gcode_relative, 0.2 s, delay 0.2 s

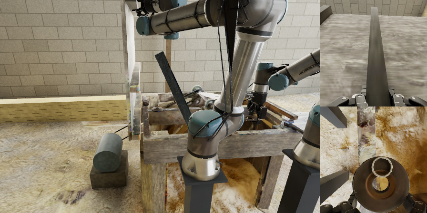R 303 -154 62, 0 -1 -100, 100 -3 0, 79. L 540 491 657, 77 64 2, 1 2 -100, 37. Camera -599 475 531, 92 -10 -37, -10 -99 0

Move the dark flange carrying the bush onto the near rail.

T1 G91 G1 X0.8 Y0.5 Z-12.2 A0.0 B0.0 C0.0 S39.1
T2 G91 G1 X0.0 Y0.0 Z0.0 A0.0 B0.0 C0.0 S0.2
